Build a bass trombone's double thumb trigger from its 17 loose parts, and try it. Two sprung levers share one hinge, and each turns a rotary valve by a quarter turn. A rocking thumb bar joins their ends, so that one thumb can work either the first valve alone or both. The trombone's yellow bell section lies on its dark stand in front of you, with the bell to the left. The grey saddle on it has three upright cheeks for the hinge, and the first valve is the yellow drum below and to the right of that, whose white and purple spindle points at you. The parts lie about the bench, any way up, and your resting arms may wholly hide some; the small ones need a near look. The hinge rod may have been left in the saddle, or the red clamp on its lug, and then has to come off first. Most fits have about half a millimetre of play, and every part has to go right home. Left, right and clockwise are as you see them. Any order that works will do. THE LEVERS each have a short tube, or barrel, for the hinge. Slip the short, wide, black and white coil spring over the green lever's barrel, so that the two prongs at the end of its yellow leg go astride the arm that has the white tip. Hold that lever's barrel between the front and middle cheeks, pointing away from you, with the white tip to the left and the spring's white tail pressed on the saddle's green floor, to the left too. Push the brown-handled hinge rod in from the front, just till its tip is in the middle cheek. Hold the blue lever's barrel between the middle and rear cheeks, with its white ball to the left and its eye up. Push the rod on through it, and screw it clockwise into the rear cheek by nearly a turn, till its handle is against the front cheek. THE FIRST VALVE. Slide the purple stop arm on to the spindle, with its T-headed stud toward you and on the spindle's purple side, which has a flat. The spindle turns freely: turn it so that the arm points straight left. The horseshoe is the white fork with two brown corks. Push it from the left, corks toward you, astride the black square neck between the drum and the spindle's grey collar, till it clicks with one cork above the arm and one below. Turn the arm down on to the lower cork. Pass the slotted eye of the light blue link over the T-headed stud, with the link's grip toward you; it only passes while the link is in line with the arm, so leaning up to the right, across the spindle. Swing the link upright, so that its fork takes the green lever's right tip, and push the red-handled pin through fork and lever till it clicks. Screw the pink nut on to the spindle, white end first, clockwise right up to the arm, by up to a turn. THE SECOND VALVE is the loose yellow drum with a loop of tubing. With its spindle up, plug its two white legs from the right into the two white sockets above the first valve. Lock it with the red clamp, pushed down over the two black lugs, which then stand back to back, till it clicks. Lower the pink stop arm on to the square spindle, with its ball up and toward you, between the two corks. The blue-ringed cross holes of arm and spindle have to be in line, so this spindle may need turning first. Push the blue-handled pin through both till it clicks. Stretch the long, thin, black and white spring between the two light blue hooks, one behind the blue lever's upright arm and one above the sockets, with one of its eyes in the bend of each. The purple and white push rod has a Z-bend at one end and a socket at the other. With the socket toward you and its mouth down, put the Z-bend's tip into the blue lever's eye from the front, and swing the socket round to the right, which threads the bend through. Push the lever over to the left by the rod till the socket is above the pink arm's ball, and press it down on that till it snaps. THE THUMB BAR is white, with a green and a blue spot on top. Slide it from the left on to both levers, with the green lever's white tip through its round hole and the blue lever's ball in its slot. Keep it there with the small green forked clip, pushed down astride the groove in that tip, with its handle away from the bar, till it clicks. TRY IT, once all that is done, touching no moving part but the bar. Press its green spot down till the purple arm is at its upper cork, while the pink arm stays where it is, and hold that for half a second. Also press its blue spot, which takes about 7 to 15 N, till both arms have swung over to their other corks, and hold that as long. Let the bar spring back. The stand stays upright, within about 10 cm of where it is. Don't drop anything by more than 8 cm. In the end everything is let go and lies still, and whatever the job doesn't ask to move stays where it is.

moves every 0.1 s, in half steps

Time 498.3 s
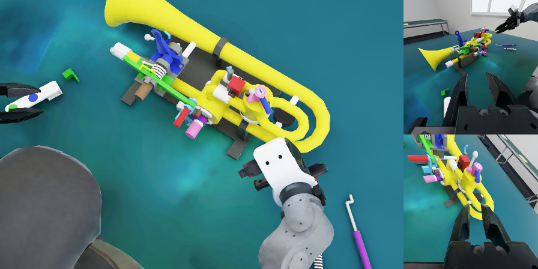C569 R530699322490550586586461532018e523695245 L434692339592532523525498403032e381655292

R528532430482518513500
R518518455488512508500
R520520454487512509500
R522528446483514511500
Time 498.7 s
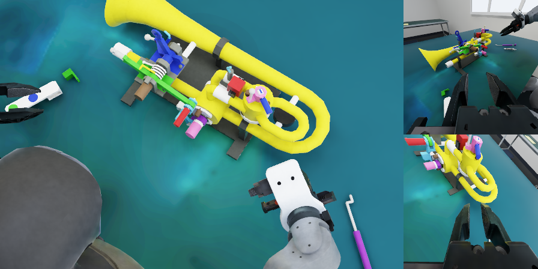C569 R534704312494557582591469528018e521695238 L434692339592532523525498403032e381655292

R527536433480518514500
R518522455488512508500
R520522454488512508526
R521530445485514510526
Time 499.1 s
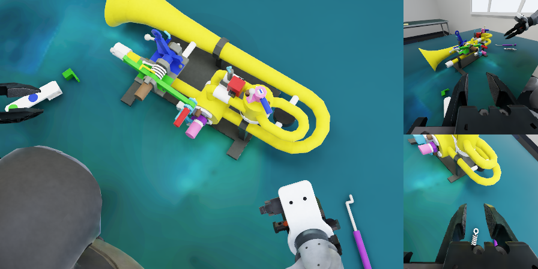C569 R538709303497565576594477523035e519693233 L434692339592532523525498403032e381655292

R528538430480518514514
R519524453487514509500
R521524452487514509500
R522532442483516511500
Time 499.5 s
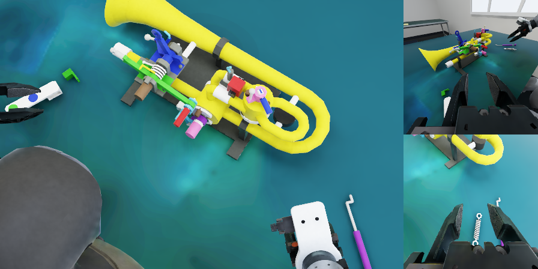C569 R541714293499572570597485517043e517692228 L434692339592532523525498403032e381655292

R529540428479518515500
R521524452487512509500
R521524452487514509500
R521528447485514510500
